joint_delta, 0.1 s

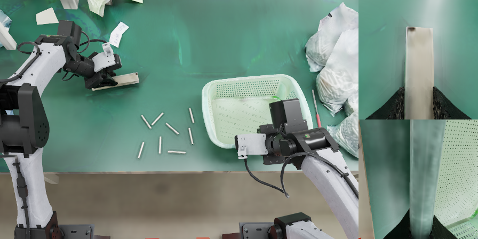R joints 11 68 47 -50 2 -85, 245 -268 96, 32 2 -95, 94 9 32, 10. L joints -3 133 107 -53 37 68, 479 180 48, 11 -61 -78, -97 -23 5, 31. Camera -4 6 853, 39 -5 -92, -1 -100 4

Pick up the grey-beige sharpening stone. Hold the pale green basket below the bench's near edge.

R591472493479542626490 L499486516471511526469
